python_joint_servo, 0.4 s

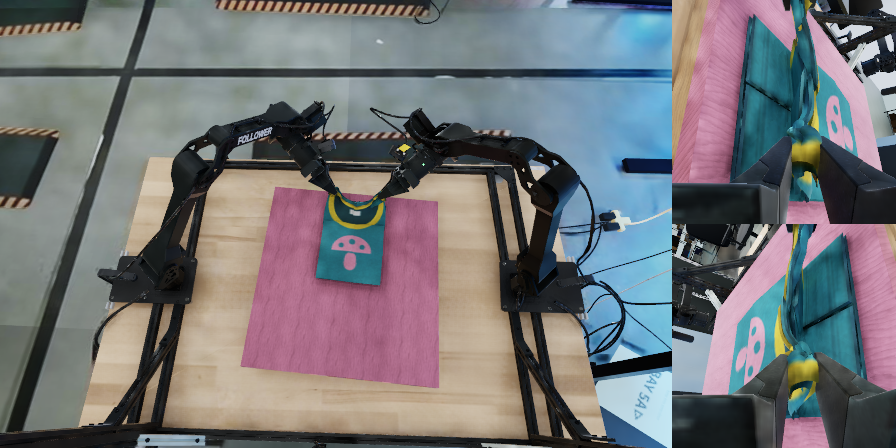R joints -49 112 75 -37 -66 -10, 192 -84 156, -50 77 -39, 58 -3 -81, 12. L joints 47 130 105 -65 67 29, 205 40 154, -64 -66 -40, -59 7 81, 12. Camera -304 27 1034, 43 0 -90, 2 -100 0
right.servo_j([-0.860, 1.950, 1.310, -0.638, -1.148, -0.168])
right.gripper.move(0.012)
left.servo_j([0.822, 2.274, 1.837, -1.139, 1.169, 0.504])
left.gripper.move(0.012)

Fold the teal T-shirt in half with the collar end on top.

right.servo_j([-0.876, 1.993, 1.326, -0.643, -1.181, -0.174])
right.gripper.move(0.000)
left.servo_j([0.831, 2.337, 1.893, -1.216, 1.193, 0.547])
left.gripper.move(0.000)
